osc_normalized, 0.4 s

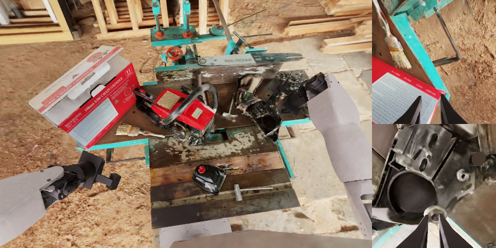R 553 -430 87, 15 15 -98, 68 -73 -1, 12. L 390 328 154, 46 -9 -88, -76 48 -44, 21. Base. Head -8 61. Camera 168 54 788, 47 -6 -88, -13 -99 0

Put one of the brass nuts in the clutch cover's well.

[-0.122, 0.073, -0.161, -0.014, 0.004, 0.000, 1.00, 0.000, 0.000, 0.000, -0.004, 0.001, -0.002, 0.51, 0.000, 0.000, 0.000, 0.000, 0.000]
